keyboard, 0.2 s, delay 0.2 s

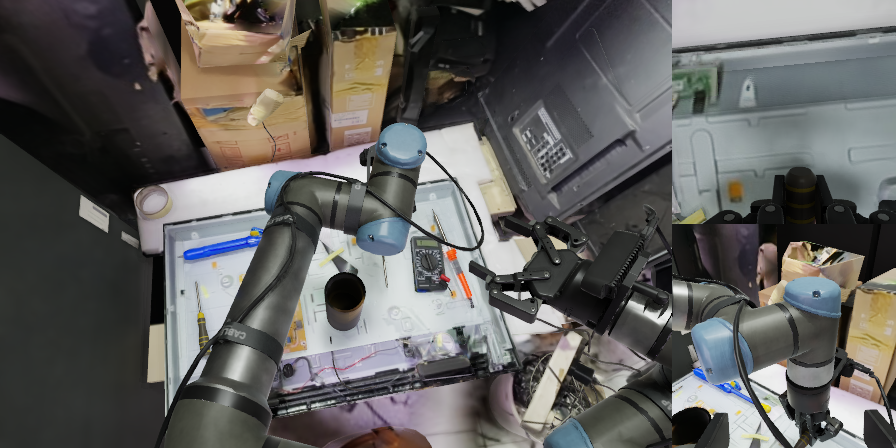R 214 548 222, -70 35 63, 67 0 74, 87. L 94 832 386, -1 100 7, 100 0 9, 20. Camera 921, 0 91 42, 100 0 0

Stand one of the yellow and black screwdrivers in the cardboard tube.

L> a2 r8 w6 i3 l3 x20
